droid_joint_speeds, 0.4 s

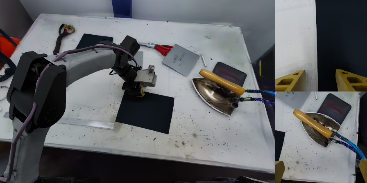R joints -12 77 97 -83 -6 -11, 277 -352 308, 46 1 -89, 1 -100 0, 94. L joints -32 136 105 -48 33 68, 375 -25 27, -13 -55 -82, -97 22 1, 38. Camera 51 -10 600, 48 1 -88, 2 -100 0

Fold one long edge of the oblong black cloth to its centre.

[0.00, 0.00, 0.00, 0.00, 0.00, 0.00, 0.00, 0.00, 0.02, -0.03, 0.06, 0.00, 0.00, 0.60]
